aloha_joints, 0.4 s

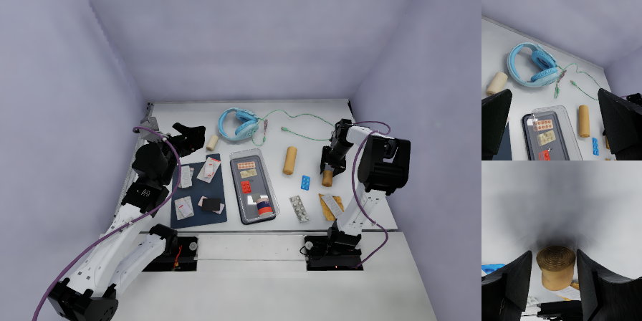R joints -11 114 74 -50 0 6, 313 -358 15, 0 0 -100, -29 -96 0, 50. L joints -21 43 40 3 -11 -39, 304 200 320, 98 -17 -1, -13 -77 62, 96. Camera -114 37 846, 51 0 -86, 0 -100 0
[-0.367, 0.751, 0.694, 0.055, -0.188, -0.674, 1.00, -0.185, 1.982, 1.287, -0.871, -0.002, 0.111, 0.52]

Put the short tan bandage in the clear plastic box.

[-0.367, 0.751, 0.694, 0.055, -0.188, -0.674, 1.00, -0.185, 1.974, 1.302, -0.910, -0.001, 0.113, 0.26]
